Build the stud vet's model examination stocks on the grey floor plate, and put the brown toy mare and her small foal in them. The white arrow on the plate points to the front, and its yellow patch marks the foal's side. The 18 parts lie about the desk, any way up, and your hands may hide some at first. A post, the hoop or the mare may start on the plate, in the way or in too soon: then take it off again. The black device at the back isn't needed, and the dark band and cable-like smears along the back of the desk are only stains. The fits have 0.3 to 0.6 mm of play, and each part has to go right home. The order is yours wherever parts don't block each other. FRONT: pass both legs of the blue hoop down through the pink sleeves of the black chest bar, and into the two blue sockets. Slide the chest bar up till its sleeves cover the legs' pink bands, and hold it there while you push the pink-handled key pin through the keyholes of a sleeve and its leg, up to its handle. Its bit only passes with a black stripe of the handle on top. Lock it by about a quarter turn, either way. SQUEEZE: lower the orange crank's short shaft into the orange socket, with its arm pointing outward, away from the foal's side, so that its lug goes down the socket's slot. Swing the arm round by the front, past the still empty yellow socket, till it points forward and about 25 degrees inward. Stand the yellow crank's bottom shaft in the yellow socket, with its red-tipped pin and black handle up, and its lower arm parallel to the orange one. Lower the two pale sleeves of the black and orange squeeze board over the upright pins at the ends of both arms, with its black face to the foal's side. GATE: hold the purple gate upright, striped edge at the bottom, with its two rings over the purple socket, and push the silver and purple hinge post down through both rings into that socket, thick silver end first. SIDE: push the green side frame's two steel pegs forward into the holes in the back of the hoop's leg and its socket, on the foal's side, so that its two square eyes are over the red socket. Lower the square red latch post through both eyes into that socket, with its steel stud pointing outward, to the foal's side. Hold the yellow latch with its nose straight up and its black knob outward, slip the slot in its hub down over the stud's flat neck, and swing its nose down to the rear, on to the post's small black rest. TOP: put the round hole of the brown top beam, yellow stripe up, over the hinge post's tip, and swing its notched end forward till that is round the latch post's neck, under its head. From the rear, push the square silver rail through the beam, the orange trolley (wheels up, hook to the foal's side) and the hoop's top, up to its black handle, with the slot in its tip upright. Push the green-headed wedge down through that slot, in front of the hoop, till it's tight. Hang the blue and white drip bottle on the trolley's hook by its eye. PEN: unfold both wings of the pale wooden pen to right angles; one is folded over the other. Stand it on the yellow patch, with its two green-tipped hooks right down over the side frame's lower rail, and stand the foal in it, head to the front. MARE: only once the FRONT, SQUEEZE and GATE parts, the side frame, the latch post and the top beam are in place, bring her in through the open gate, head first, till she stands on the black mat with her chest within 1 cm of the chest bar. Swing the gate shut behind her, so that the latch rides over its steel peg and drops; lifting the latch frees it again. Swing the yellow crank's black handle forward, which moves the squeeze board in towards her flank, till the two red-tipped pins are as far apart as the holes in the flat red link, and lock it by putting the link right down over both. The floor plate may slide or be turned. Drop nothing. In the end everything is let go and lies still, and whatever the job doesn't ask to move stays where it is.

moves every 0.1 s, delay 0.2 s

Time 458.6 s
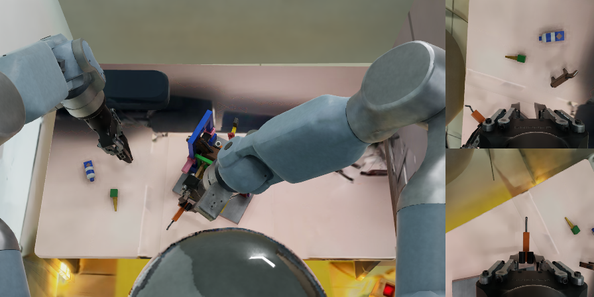C564 R481792353464593506422467554023e565652342 L450778379527595485488519597025e424643326

R507514491489508488490e492522501 L494508512505518500500
R505514488487508489490 L491509512505517501500
R506514490488508488490 L492509512505517501500e500515501
R502508497494505493490 L492508512505518501500e498515501
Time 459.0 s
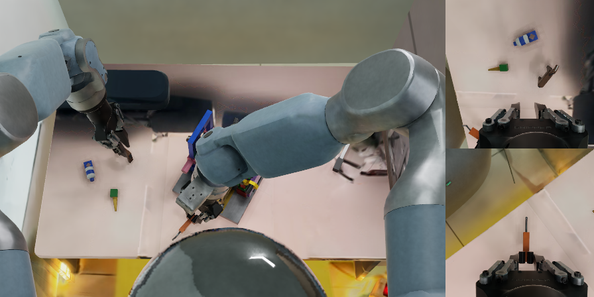C564 R485798348482598492425492566023e560657343 L448781384523596485515511598025e426648327

R498502502e507515498 L495508512505517500500
Re514515498 L497504508503509500500
R498500498 L498504507503508500500
R498500499 L495505508503511500500
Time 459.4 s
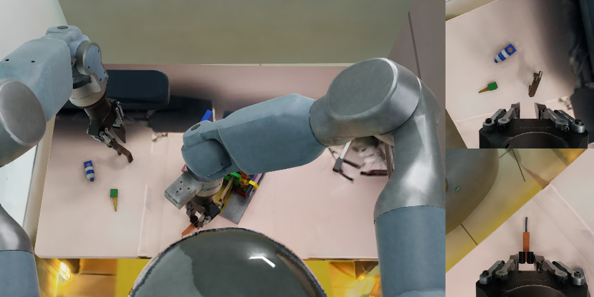C564 R486800348488599488428500569023e557662343 L445784388518597487537505593025e427654328

L495506507503511501500e495512499
Re508511498 L496504504502506501500e490509498
Re510513498 L502501503501504498500
R498501498 L500502504502506499500
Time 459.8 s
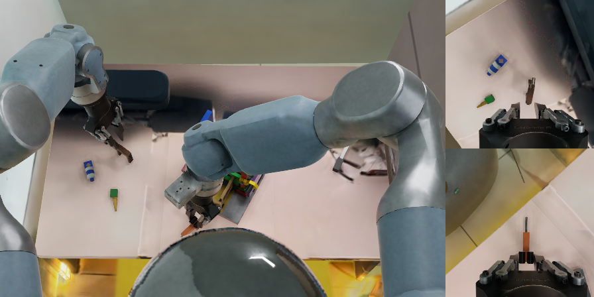C564 R486800348489599488427500568023e559664343 L443786390515598488548503588025e427656328

L497503505502507500500
L497504504502507500500
L496504505502507501500e494510498
Re508510498 L498503503501504501500e491510497
